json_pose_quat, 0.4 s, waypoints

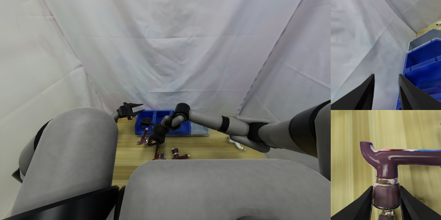R 308 140 118, -23 62 -75, 93 -10 -37, 33. L 483 196 206, 31 -95 7, -71 -28 -64, 31. Base. Camera 66 58 617, 69 0 -72, -1 -100 -1
{"right": {"position": [0.308, 0.140, 0.118], "rotation": [0.336, -0.733, -0.582, -0.107], "gripper": 0.033}, "left": {"position": [0.483, 0.196, 0.206], "rotation": [0.199, 0.383, -0.567, 0.702], "gripper": 0.031}, "base": [0.000, 0.000, 0.000]}

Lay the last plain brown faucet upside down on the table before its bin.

{"right": {"position": [0.274, 0.190, 0.081], "rotation": [0.213, -0.722, -0.656, -0.060], "gripper": 0.000}, "left": {"position": [0.484, 0.198, 0.206], "rotation": [0.198, 0.383, -0.567, 0.702], "gripper": 0.030}}
